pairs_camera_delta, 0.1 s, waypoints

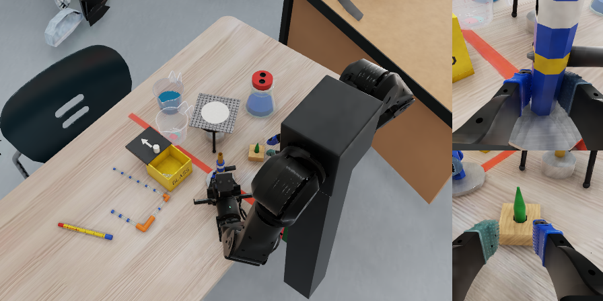R 127 -9 1405, -94 12 32, 9 -82 56, 29. L -16 69 1370, -14 -69 71, 99 -12 8, 22. Camera 1206, 1 -56 -83

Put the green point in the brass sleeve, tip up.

R: position x=-1 y=+0 z=+0 rotation rx=+0.2 ry=+0.1 rz=+0.0 grip=+1 | L: position x=+3 y=+13 z=+4 rotation rx=-2.0 ry=+0.0 rz=+0.0 grip=-22
